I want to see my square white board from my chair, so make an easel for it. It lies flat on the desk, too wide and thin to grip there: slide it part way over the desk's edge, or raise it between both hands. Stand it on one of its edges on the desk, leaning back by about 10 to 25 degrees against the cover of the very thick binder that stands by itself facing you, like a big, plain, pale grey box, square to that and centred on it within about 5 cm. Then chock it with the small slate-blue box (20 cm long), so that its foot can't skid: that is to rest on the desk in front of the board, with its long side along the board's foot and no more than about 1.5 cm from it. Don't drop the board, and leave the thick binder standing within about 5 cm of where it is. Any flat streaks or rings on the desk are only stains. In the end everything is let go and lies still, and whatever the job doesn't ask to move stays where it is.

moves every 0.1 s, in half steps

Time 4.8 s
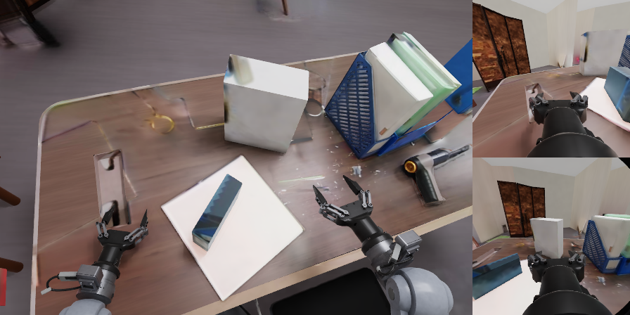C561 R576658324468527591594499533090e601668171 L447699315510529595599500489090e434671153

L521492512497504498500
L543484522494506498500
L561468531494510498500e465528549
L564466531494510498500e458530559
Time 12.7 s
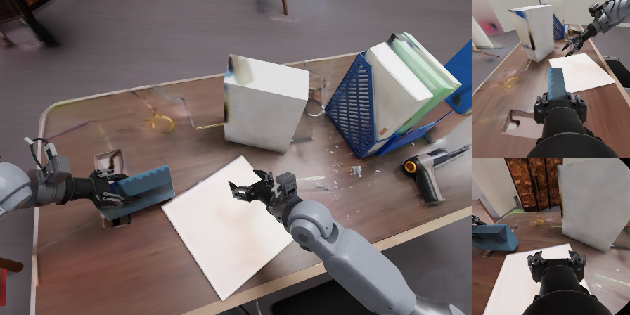C561 R523694341458563565587508549090e625656236 L452685323565571529542500409055e365610222

R458522512490492490500 L443500520500510500490
R445530513482492488500e486446621 L436500512500518500490
R439526522482492483500e475432640 L419500523502518501490
R439526522482490480500 L449500519500508500490
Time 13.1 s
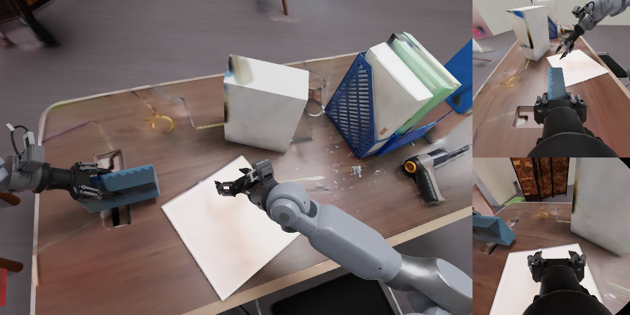C561 R511700343460574554585507553090e621647258 L440685326568570521530500405055e365610224

R436524520479488478500 L479500513
R452516521483492482500e449416611
R463514523486494481500
R463522516485494480500
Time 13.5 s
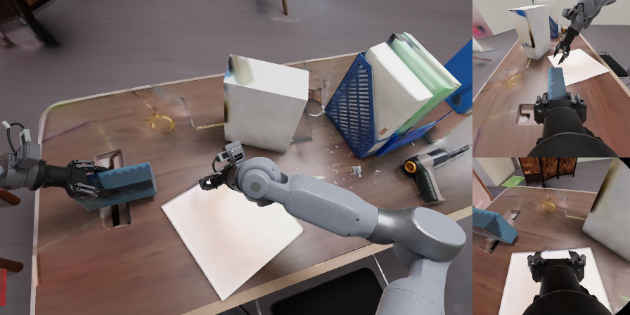C561 R500704345467585541582505557090e609632280 L439686326568570521530500405055e365610224

R463514516488492482500e432412579
R482520517492496487500e451434551
R494524515496498492500
R496528507496500495500
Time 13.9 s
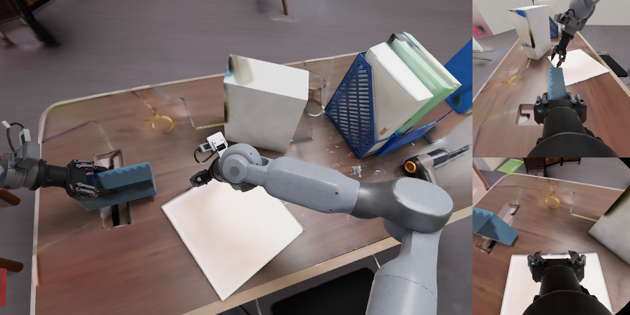C561 R496708347472590535580502559090e600621290 L439685326568570521530500405055e365610224

R494520506e478472519
R493518503498498496500e478462519
R498512506
R495514504
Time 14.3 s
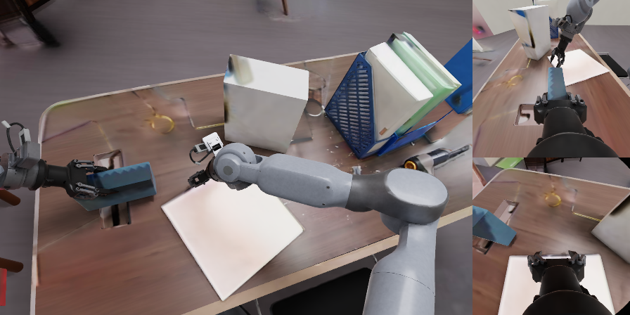C561 R494711348474591533580501560090e596617293 L439685326568570521530500405055e365610224

R494516501497500498500e477468516
R494514501e473456518
R502502508
R505502503
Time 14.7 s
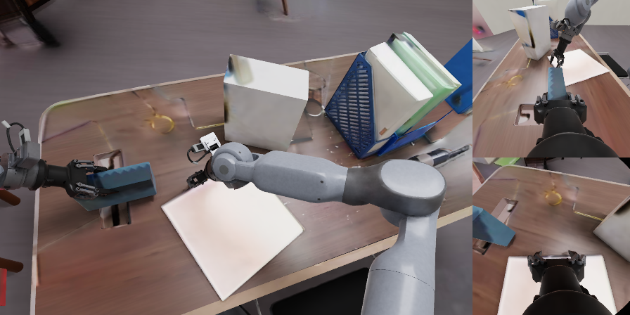C561 R494713348475591532580501560090e593612295 L439685326568570521530500405055e365610224

hold
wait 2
R500506500
R500512500
R500514500e483472508
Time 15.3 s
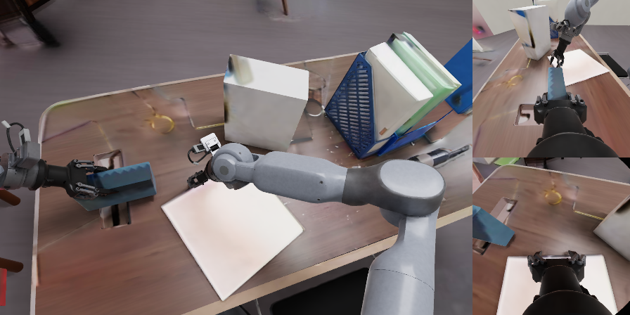C561 R493714348474591532580502560090e592612295 L439685326568570521530500405055e365610224

R498516499e478464511
R504512505
R504514501
R502514501e484482506
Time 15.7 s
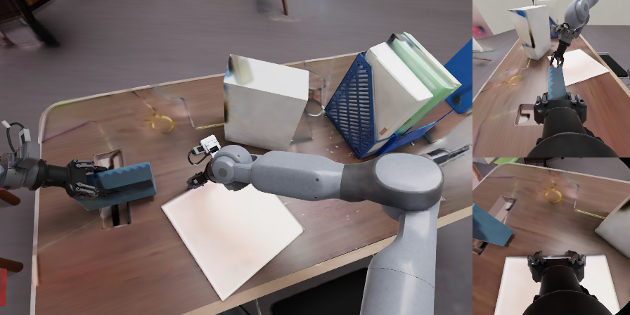C561 R493716348474591533580501560090e590608296 L439685326568570521530500405055e365610224

R501518498e480476508
R505520496
R507526493
R500500500500500500500
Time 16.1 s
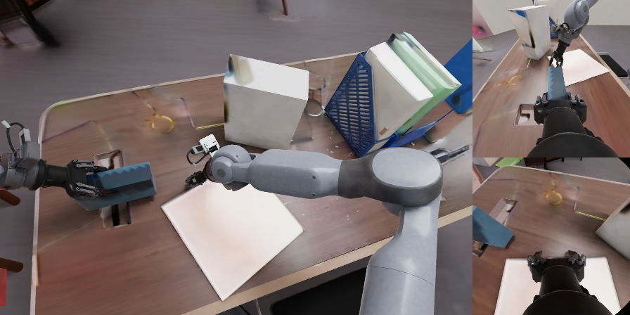C561 R492716349474590533580501560090e588605297 L439685326568570521530500405055e365610224

R500500500
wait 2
R506504492
R511510483
R521510473
